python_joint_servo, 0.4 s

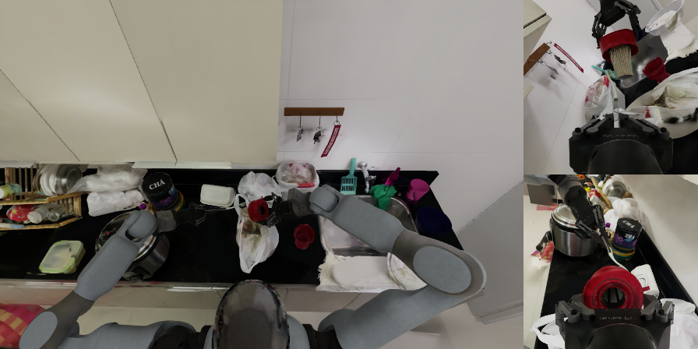R joints -88 -56 57 112 105 -3 -33, 447 -4 341, 28 75 -61, 96 -20 19, 91. L joints 130 2 -100 -112 -42 -8 44, 480 166 313, 45 -81 -37, -70 -6 -71, 10. Camera -67 -27 1164, 65 1 -76, -1 -100 -2
right.servo_j([-1.529, -0.980, 1.003, 1.958, 1.831, -0.051, -0.582])
right.gripper.move(0.091)
left.servo_j([2.268, 0.030, -1.745, -1.960, -0.725, -0.144, 0.772])
left.gripper.move(0.010)

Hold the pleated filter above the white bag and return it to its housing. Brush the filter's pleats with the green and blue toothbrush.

right.servo_j([-1.545, -0.957, 1.019, 1.963, 2.160, -0.278, -0.524])
right.gripper.move(0.051)
left.servo_j([2.253, 0.043, -1.759, -1.980, -0.739, -0.106, 0.771])
left.gripper.move(0.000)
